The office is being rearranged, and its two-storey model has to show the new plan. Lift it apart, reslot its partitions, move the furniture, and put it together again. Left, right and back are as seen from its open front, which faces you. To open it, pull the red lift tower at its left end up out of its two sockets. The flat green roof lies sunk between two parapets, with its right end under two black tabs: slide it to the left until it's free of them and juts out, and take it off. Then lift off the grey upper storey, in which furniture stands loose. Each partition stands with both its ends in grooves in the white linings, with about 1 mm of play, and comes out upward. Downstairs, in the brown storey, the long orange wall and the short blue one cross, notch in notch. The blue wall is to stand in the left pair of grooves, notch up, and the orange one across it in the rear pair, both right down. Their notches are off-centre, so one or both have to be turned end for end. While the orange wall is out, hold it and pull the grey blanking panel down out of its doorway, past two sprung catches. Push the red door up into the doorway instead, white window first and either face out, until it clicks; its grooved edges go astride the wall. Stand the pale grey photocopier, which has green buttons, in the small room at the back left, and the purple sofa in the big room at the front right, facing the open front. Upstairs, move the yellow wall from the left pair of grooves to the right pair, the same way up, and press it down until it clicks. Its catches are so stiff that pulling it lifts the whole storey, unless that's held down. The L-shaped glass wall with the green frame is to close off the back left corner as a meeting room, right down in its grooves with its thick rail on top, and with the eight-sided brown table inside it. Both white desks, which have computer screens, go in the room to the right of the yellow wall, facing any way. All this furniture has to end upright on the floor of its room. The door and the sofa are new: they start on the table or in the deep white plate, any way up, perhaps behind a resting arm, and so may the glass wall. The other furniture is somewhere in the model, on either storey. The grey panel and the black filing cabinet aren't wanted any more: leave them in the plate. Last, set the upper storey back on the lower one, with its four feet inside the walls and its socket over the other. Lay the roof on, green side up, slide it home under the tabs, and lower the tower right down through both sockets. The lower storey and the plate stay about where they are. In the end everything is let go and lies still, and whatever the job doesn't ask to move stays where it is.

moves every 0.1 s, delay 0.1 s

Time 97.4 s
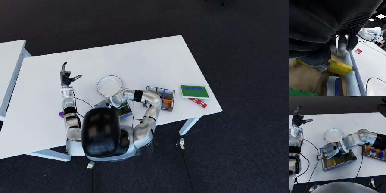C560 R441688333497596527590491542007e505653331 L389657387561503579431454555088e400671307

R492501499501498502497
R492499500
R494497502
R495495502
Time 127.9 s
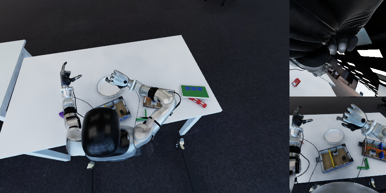C560 R450650364435550557566574511028e522637323 L389657387561503579431454555088e400671307

R529491529490519510500
R530493525490518509500
R528493522492516508500
R524493518493514508500
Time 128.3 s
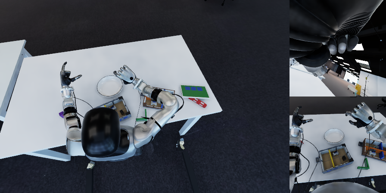C560 R462650374446553565559579484028e525638320 L389657387561503579431454555088e400671307

R512493510496508506500
R511493508497507505500
R511494507498506504500
R512494507497506505500
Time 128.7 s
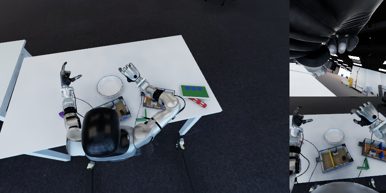C560 R466650377450555567554580475028e526639319 L389657387561503579431454555088e400671307

R509494506498505504500
R508493505498504504500
R507493505499504504500
R507494505499504504500
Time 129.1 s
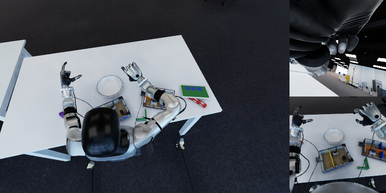C560 R469650379453556568551580469028e527639318 L389657387561503579431454555088e400671307

R507494505499504504500
R506493504499503503500
R504493503500502503500
R501493502
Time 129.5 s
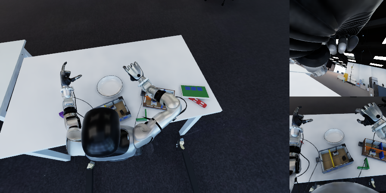C560 R471650380454557568549580465028e528639318 L389657387561503579431454555088e400671307

R500492501
R500492501
R500492501
R500494501
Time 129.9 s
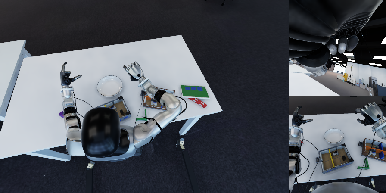C560 R471650380454557568548581465028e528639318 L389657387561503579431454555088e400671307

R501497501
hold
hold
hold
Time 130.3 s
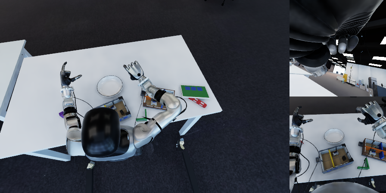C560 R471649380453556569547582466028e528639318 L389657387561503579431454555088e400671307

hold
hold
L511504491500504506460
L522509482500509511460
L522507484500509511470
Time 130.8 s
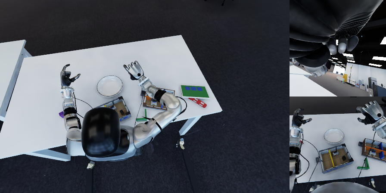C560 R471649380453555569546582466028e528639318 L391659384564507577435451558047e400673304

L525504483500510511491
L528506480500511513500
L523506483500509511500
L524506483501510512500
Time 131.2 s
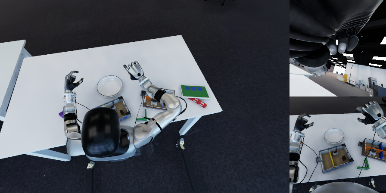C560 R471649380453555569546582466028e528639318 L400661378571516569449444565038e399677298

L526508480500511513500
L521508482500509511500
L523507482500510511500
L526509479500511513500
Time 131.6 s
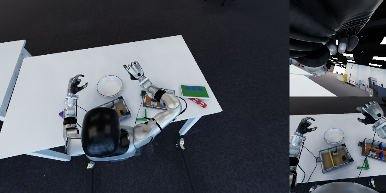C560 R471649380453555569546582466028e528639318 L407664373575524562463439570038e398679294

L521509482500509511500
L523508482500509511500
L525510480499510512500
L520509482499509511500
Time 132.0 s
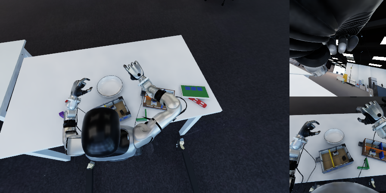C560 R471649380453555569546582466028e528639318 L416667366578536551482435574038e397680289

L522509481500509511500
L524511479500510512500
L520509482500508510500
L521509482499509511500
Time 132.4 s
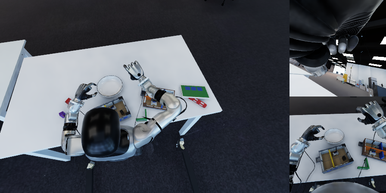C560 R471649380453555569546582466028e528639318 L424670359577547542500433575038e396680286

L524511479499510513500
L519510482499509511500
L521510482499509511500
L524512479499510512500
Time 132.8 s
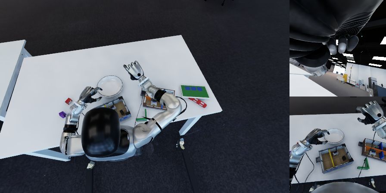C560 R471649380453555569546582466028e528639318 L431673353575558533518435574038e395680284

L520510482499508510500
L520511482499508511500
L523513480498509512500
L518511483498507510500
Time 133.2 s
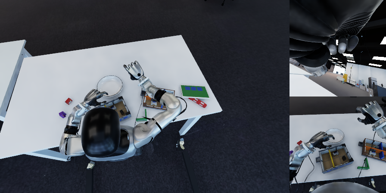C560 R471649380453555569546582466028e528639318 L440676346569568524536439570038e395680283

L518511484498507510500
L517511484499507510500
L519511483499508510500
L512507489499504506500
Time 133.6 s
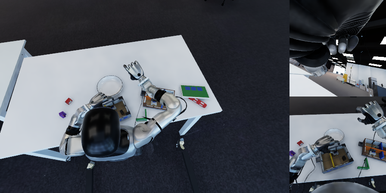C560 R471649380453555569546582466028e528639318 L446679341563575518548444567038e396681282

L510506491498503505500
L509505492499503504500
L509506492499503504500
L508505493499503503500
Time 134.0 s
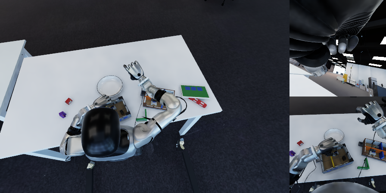C560 R471649380453555569546582466028e528639318 L450681337558580514557448563038e396681283

L507504494499502503500
L506504495499502503500
L506504495499502502500
L506504495498502502500
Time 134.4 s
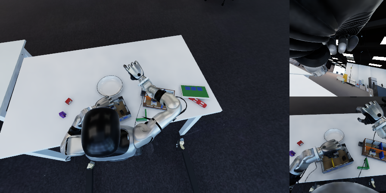C560 R471649380453555569546582466028e528639318 L453682335555583512562451561038e396681283

L505503496
L503501498
hold
hold
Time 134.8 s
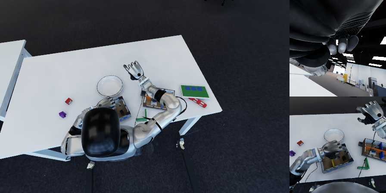C560 R471649380453555569546582466028e528639318 L454682334554584510564452560038e397681284

hold
hold
hold
hold
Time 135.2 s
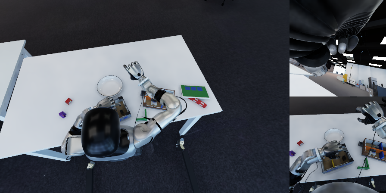C560 R471649380453555569546582466028e528639318 L454682334554584510563452561038e397682284

hold
hold
L504508501500499501500
L508515502
L510519502
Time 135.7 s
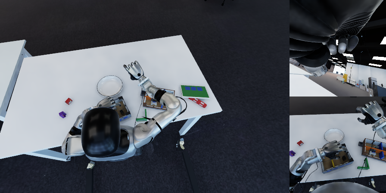C560 R471649380453555569546582466028e528639318 L456684335554583510562452562038e398682283

L506514502
L505512500
L504511500
L505511499
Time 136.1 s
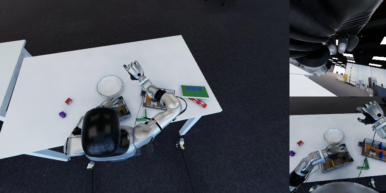C560 R471649380453555569546582466028e528639318 L457688336553584510562453562038e400684283

L504510500500500500500
L504510499
L504509499
L504509499
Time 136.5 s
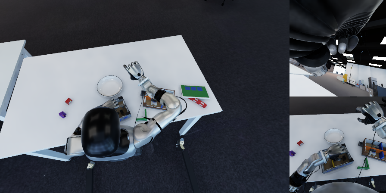C560 R471649380453555569546582466028e528639318 L458692336553584511562453563038e401684283

L503506499
L502504499
L502502498
L502501498
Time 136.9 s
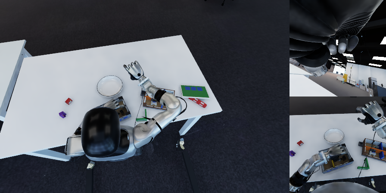C560 R471649380453555569546582466028e528639318 L458693336553584511562453563038e401685282

L502501498
L502500498
hold
hold
hold
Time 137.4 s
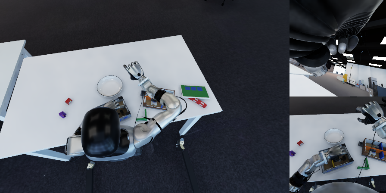C560 R471649380453555569546582466028e528639318 L459693336553584511562453563038e401685282

L500502500
L500505500
L500508501
L500508501
L500508500
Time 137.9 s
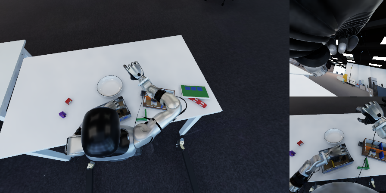C560 R471649380453555569546582466028e528639318 L459695336553584511562453562038e401685282

L499508500
L499508500
L499508501
L500508500
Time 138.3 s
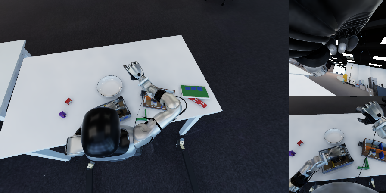C560 R471649380453555569546582466028e528639318 L459697336554584511562452562038e402685282

L500509500
L500500500500500500500
L500500500500500500500
hold
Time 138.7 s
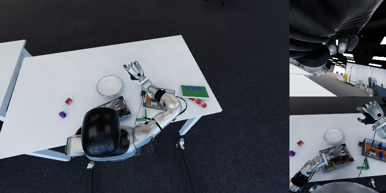C560 R471649380453555569546582466028e528639318 L459697336556582512561450561038e402685282

hold
L499500500
hold
L499500500500500501464
L499500500500500501464
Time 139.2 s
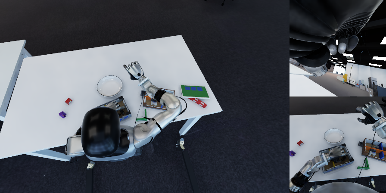C560 R471649380453555569546582466028e528639318 L459697336555583512562451561017e402685282

L500499501500500500486
L500498501500500499486
L500498501500500499486
hold
hold
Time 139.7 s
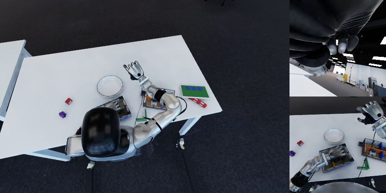C560 R471649380453555569546582466028e528639318 L459697336555583512562451561017e402685282

hold
hold
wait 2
L500489500
L500477500
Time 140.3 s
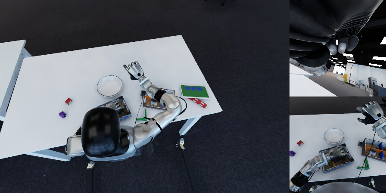C560 R471649380453555569546582466028e528639318 L459697336555583511561451561017e402685282

L500467499
L499466500
L495468508499499499490
L491471517497498498490
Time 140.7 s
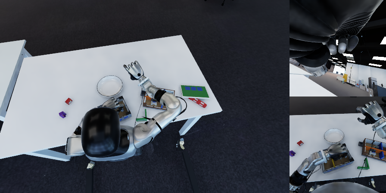C560 R471649380453555569546582466028e528639318 L459685337555582512562450561017e401684286

L485483527495496498490
L480494534493494497490
L479502535492493497490
L479505536494492498490
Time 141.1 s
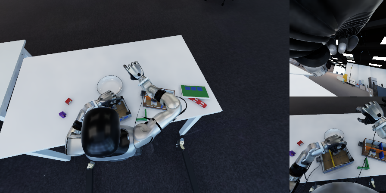C560 R471649380453555569546582466028e528639318 L454681347557581509557452567017e400681293

L479506537495491499490
L479507536496490500490
L479509536498489500490
L480510536499488501490
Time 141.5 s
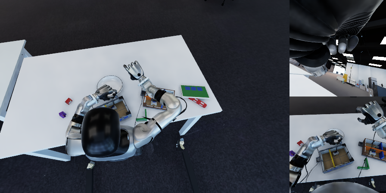C560 R471649380453555569546582466028e528639318 L448682358557581511550455574017e400678298

L481511535500488502490
L481513535501486503490
L482515533503486503490
L484515529503487504490
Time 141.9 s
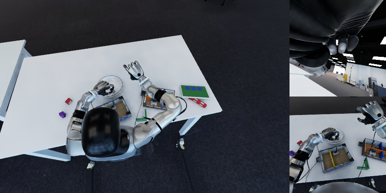C560 R471649380453555569546582466028e528639318 L442687371553582521538455581017e402676303

L488511521502491504490
L490509517502493504490
L492508515503494503490
L493507514503494503490
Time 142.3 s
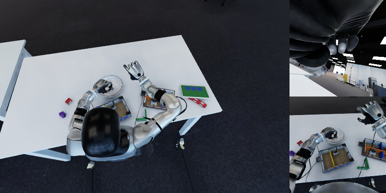C560 R471649380453555569546582466028e528639318 L438691377548583528531454583017e404675306

L494506512503495503490
L495504510502496503490
L496503509502496502490
L497503509502497502490
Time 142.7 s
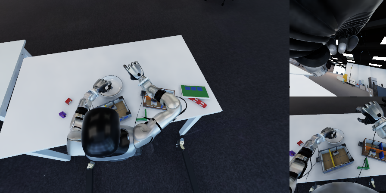C560 R471649380453555569546582466028e528639318 L436693380545583532528453584017e405674307

L497502509502497502490
L497503509502497502490
L498501506502498502490
L499500504
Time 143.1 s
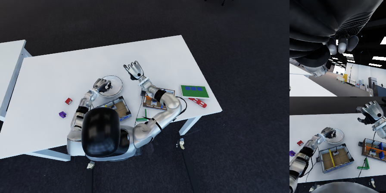C560 R471649380453555569546582466028e528639318 L435694382544583534525452584017e406674308

L500498502
L500497502
L501497502
L501497502
L501498501
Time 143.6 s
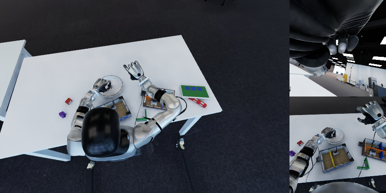C560 R471649380453555569546582466028e528639318 L435694383543583535525452584017e406674309

hold
hold
hold
L501502500
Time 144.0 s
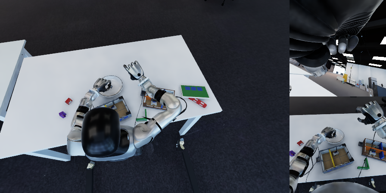C560 R471649380453555569546582466028e528639318 L435694383543583535526451583017e406673309

L501505501501500499490
L501508501
L499510500
L500510499
L500509499
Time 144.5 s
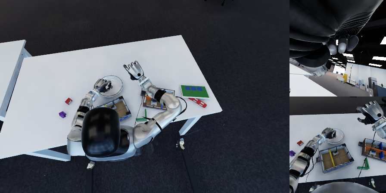C560 R471649380453555569546582466028e528639318 L435697383543583537525450583017e407674309

L501510500
L500510500
L500510499
L500510499
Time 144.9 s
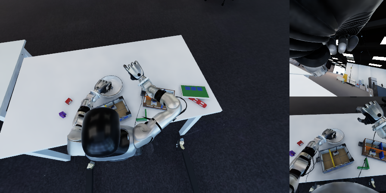C560 R471649380453555569546582466028e528639318 L435699383543583537525450583017e408673310

L501510499
L500511499
L500510498
L499509497497500501490
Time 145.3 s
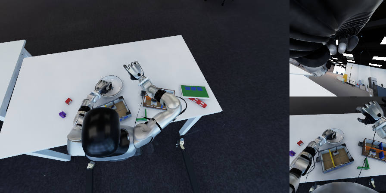C560 R471649380453555569546582466028e528639318 L436700384544581539524447582017e409673311

L500500500500500500490
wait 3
L500501500500500500525
L500501500500500500525
L500501500500500500517
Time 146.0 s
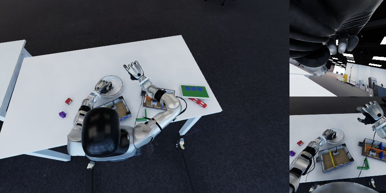C560 R471649380453555569546582466028e528639318 L435700384544581539525447581031e409673311

L500502499499500500505
L500502499
L500502499
L500502499
L500502499
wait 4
R493509490493499500492
R486519481485498500492
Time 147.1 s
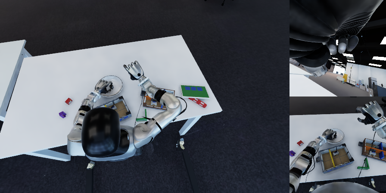C560 R471649380454556568547581465028e528639318 L435700384544581540524447581033e409673311

R487517482487498500500
R487519481485499500500
R486523479482499500500
R488519482486499500500
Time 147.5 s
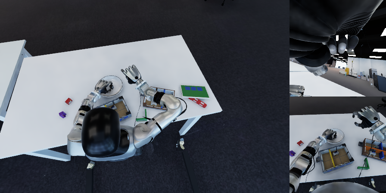C560 R467654374452566558547575454024e528639317 L435700384544581539524447581033e409673311

R487521481485499500500
R485524478483498500500
R488520481485498500500
R488520480485498499500
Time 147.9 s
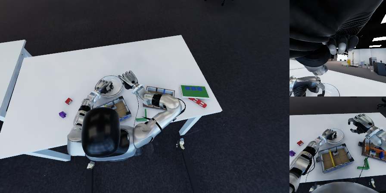C560 R462661367451576542548564440024e527639318 L435700384544581539524447581033e409673311

R485522478483499499500
R487518482486499500500
R487519481485499500500
R486521478483498500500
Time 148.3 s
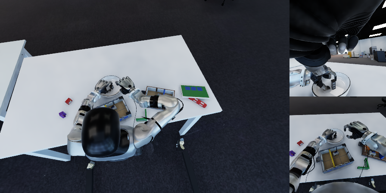C560 R458667361451582530549554432024e526640320 L435700384544581539524447581033e409673311

R488517481487498500500
R488518480486499500500
R486521478484499500500
R488517481486498500500
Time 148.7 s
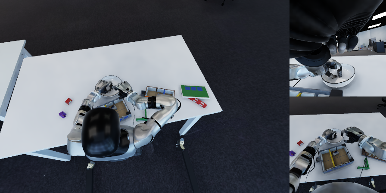C560 R454673355450585515550542424024e524642322 L435700384544581539524447581033e409673311

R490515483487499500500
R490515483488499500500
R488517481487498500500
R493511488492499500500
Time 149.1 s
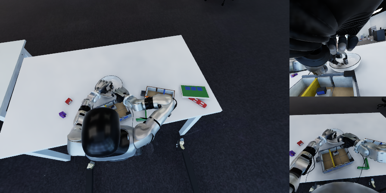C560 R450679349450587499551529419024e520645325 L435700384544581539524447581033e409673311

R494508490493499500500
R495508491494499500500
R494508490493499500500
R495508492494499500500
